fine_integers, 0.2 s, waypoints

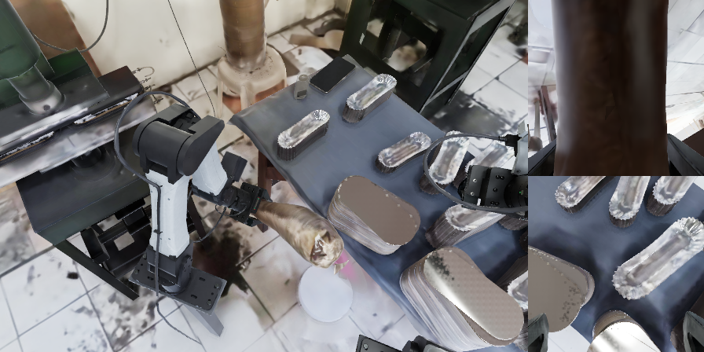R 276 -256 289, 51 8 -85, 15 -99 0, 89. L 273 153 -75, 31 -55 -78, 92 -4 39, 59. Camera -120 1 790, 49 19 -85, 36 -93 0
27604,-25633,28934,-29765,-2170,-8359,8894,27319,15340,-7469,18782,15991,-1645,5937

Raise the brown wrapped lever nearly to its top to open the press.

29036,-19079,29536,-27212,-4555,-12041,7779,29818,18613,-2823,17855,16082,-2571,4888
